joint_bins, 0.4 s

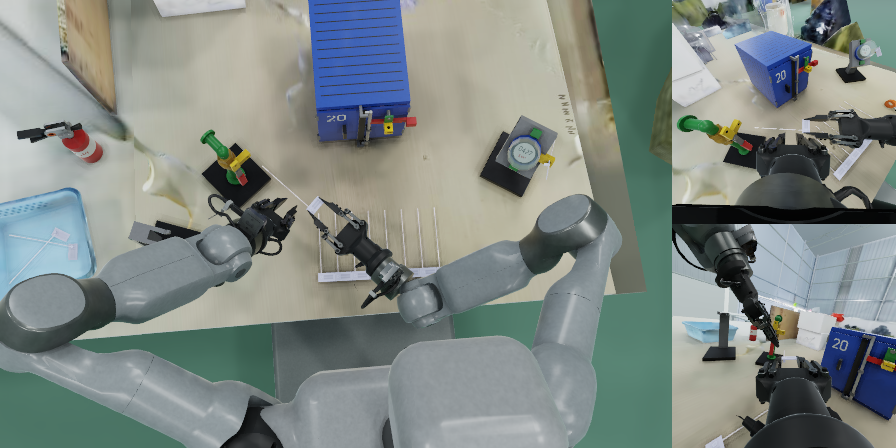R joints 4 61 -102 107 44 25 63, 431 104 124, 74 66 -12, 67 -71 20, 37. L joints 116 38 -49 -123 -97 6 -16, 437 162 146, 50 -39 -78, -66 -75 -5, 27. Camera 109 85 1492, 20 -1 -98, -8 -100 0

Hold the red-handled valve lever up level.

113 121 146 127 145 165 105 0 167 143 115 125 133 107 41 51
